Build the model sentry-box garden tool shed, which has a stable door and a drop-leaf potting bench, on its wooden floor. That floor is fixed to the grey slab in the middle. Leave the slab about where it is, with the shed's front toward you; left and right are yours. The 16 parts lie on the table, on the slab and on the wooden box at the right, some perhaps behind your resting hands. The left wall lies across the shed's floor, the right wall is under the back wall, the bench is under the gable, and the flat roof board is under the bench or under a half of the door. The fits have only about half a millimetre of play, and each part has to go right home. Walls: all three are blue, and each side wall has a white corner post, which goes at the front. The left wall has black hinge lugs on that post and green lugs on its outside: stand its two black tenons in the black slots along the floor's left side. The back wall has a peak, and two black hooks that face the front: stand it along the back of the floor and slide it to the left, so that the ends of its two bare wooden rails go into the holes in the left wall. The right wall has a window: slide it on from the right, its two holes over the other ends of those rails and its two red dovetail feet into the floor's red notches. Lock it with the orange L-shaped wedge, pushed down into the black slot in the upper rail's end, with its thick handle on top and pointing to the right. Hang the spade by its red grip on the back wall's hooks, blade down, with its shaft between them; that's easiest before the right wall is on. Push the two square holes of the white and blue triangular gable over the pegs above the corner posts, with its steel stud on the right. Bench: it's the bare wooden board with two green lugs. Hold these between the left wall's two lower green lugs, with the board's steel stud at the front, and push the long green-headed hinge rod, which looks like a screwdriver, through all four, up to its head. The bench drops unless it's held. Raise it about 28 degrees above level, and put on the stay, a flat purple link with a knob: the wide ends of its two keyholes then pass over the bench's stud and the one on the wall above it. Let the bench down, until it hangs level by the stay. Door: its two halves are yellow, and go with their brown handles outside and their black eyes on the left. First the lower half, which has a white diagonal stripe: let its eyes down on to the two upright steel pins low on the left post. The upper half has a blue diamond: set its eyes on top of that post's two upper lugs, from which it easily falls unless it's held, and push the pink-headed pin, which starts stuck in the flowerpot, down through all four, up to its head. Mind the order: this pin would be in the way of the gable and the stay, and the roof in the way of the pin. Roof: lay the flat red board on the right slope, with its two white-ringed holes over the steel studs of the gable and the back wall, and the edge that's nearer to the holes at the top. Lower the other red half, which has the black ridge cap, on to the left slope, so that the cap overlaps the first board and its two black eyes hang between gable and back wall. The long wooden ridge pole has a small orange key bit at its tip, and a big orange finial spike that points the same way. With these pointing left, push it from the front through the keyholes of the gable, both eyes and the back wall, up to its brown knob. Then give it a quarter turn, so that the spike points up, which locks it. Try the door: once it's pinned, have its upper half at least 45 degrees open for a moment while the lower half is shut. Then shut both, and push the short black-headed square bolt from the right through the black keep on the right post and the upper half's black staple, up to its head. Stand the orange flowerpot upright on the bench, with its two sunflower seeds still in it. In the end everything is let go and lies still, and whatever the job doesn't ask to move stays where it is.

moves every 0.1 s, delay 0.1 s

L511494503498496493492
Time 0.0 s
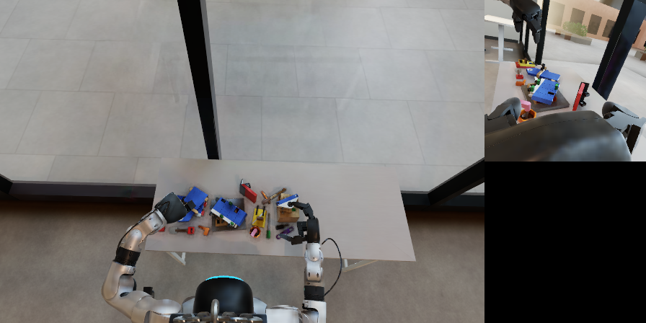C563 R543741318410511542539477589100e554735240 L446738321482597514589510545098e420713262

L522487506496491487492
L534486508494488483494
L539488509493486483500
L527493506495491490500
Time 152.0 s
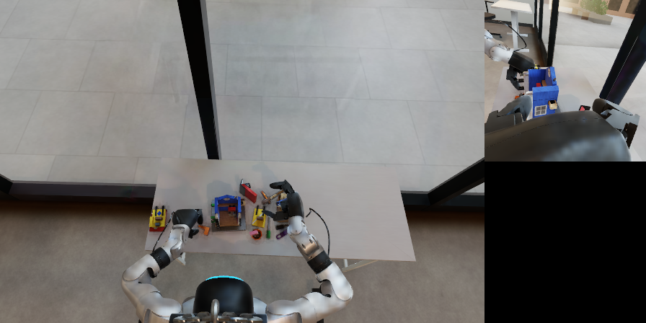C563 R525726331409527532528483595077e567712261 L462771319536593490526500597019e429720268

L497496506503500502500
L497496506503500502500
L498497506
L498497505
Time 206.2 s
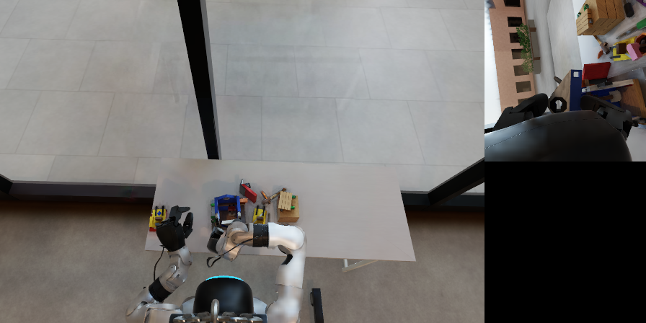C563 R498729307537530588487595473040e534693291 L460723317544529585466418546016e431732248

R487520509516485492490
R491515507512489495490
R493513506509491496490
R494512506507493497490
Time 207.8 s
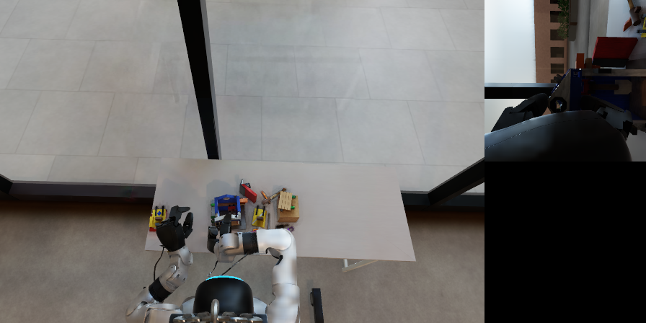C563 R492739315517503599502600497040e529702290 L460723317544529585466418546016e431732248

R499503498
R499503498
R500502499
hold
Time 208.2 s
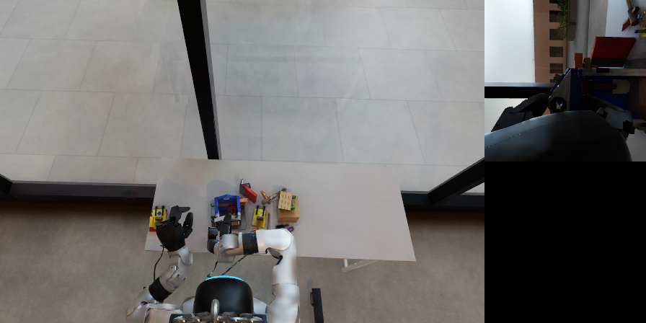C563 R492740315516503599502600496040e529703290 L460723317544529585466418546016e431732248

hold
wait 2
R501499501502500499490
R502498501504502498490
R501498501504502499490
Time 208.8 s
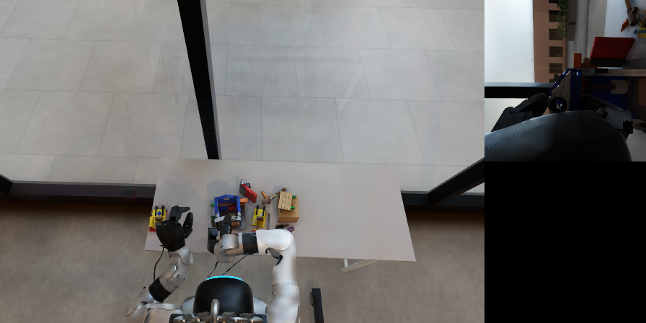C563 R492740315516502599503600497040e529703290 L460723317544529585466418546016e431732248

hold
hold
hold
hold
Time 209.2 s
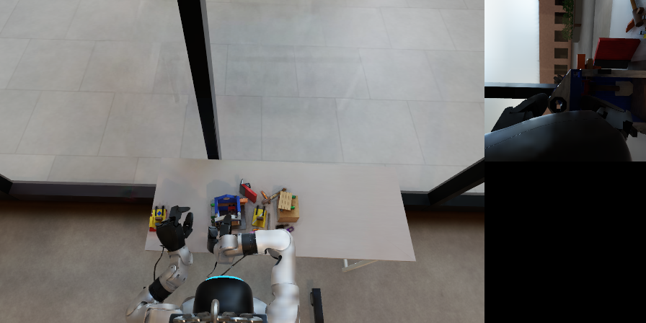C563 R492739315517499598503600500040e528703290 L460723317544529585466418546016e431732248

R501501499
R501501500499500499490
hold
hold
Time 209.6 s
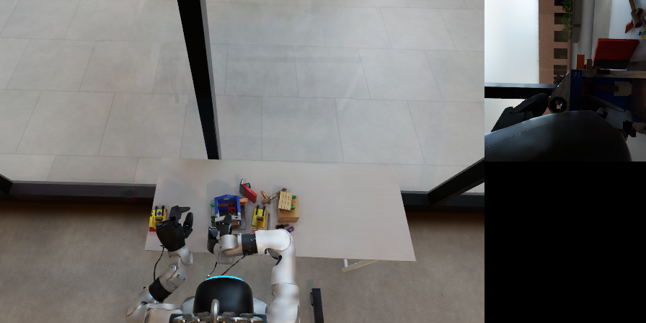C563 R492740315518500598503600500040e528703290 L460723317544529585466418546016e431732248

hold
R500499501
R500499503
R500499504
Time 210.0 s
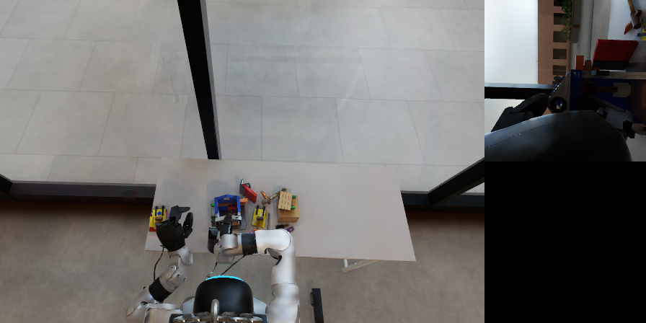C563 R492740315518501598504600499040e528703290 L460723317544529585466418546016e431732248

R500499505
R500499505
R500499505
R500499505
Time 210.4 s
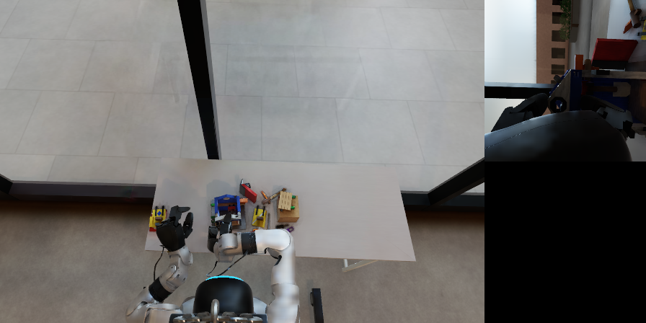C563 R492740316517501598504600498040e528703290 L460723317544529585466418546016e431732248

R500499507
R500499508
R500500500500500500490
R500500500
